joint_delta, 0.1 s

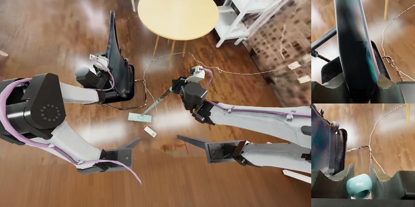R joints 44 106 43 44 37 33, 389 -57 1014, 96 8 -26, -1 -94 -34, 22. L joints 9 126 51 64 21 21, 527 343 972, 96 -22 -17, -26 -92 -29, 19. Camera 134 81 1452, 28 -4 -96, -6 -100 2

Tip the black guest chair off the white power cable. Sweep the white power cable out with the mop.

R456472436523471395478 L521505498490502442481
